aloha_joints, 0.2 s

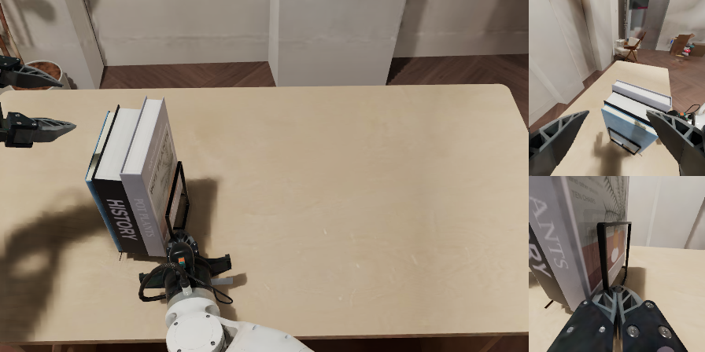R joints -43 -83 -5 -68 65 -13 -48, 545 125 54, 91 31 -29, 32 -95 0, 0. L joints 20 -37 -36 -55 -40 20 -72, 588 272 313, 42 -75 -52, -88 -48 -1, 83. Camera 90 -61 831, 61 5 -79, 8 -100 0
[0.342, -0.643, -0.623, -0.965, -0.693, 0.350, -1.255, 0.98, -0.746, -1.447, -0.084, -1.182, 1.135, -0.224, -0.840, 0.00]

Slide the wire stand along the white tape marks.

[0.342, -0.643, -0.623, -0.965, -0.693, 0.350, -1.255, 1.00, -0.767, -1.537, -0.076, -1.117, 1.132, -0.223, -0.917, 0.00]
